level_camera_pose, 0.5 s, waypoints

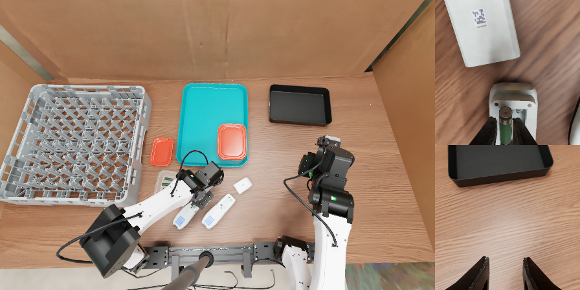R 300 711 243, 20 70 69, 97 -2 -26, 21. L -79 894 151, -1 100 6, 75 5 -66, 13. Camera 945, -1 93 37, 100 1 0
R575678311520570569597498474021 L480723288499600506575505434013

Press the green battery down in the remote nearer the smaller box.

R575678311520570569597498474022 L481723289501600505575503434013
